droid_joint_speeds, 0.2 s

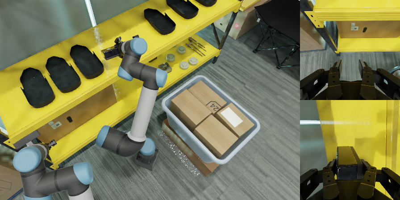R joints -271 -110 61 -69 -49 44, 290 -546 697, 65 -36 -67, -53 41 -74, 47. L joints -232 -108 66 -76 -79 -20, 370 72 618, 43 -24 -87, -49 -87 0, 35. Camera -183 142 1503, 19 -48 -86, -93 -38 0

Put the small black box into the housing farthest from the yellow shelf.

[0.90, 0.19, 0.13, -0.89, -0.18, 0.80, 0.92, 0.00, 0.00, 0.00, 0.00, 0.00, 0.00, 0.58]
